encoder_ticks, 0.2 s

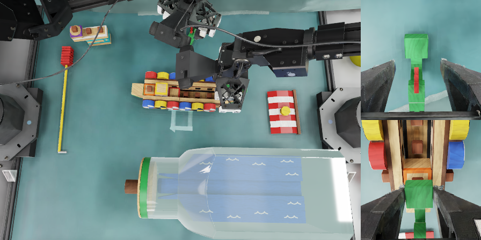R joints -11 10 21 -2 60 -9, 78 -111 79, 1 -2 -100, 100 -3 2, 27. L joints 27 44 -32 0 77 143, 249 -19 61, 0 1 -100, 44 90 1, 45. Camera -126 4 667, 21 -1 -98, 1 -100 1
1919,2166,2286,2022,2726,1949,27,2356,2546,1688,2053,2929,3671,45

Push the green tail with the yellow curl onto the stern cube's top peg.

1919,2163,2289,2030,2722,1944,0,2356,2546,1688,2053,2929,3671,46
